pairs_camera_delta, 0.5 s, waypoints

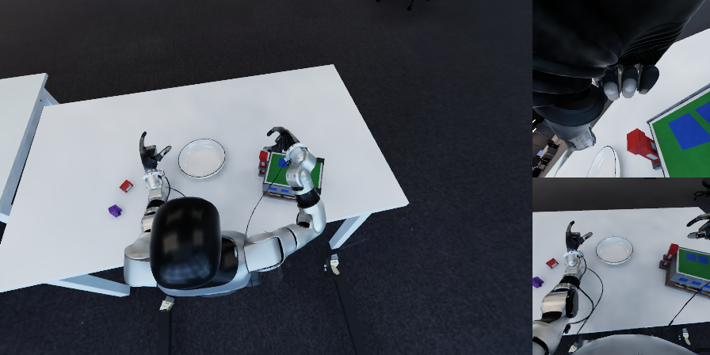R 7 -111 794, -81 16 57, -18 85 -50, 48, tips -15 -66 136, -15 -128 133, 0 -81 80, 14 -82 76, 29 -85 72. L -384 -128 899, 54 -82 20, -84 -51 20, 88, tips -18 37 135, -21 148 127, 0 80 79, 14 84 74, 31 84 74. Camera 831, 0 -50 -87

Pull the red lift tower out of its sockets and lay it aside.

R: position x=-14 y=+34 z=+67 rotation rx=+0.1 ry=+0.4 rz=+0.0 grip=-3 thumb thumb_x=+0 thumb_y=+0 thumb_z=+0 index index_x=+0 index_y=+0 index_z=+0
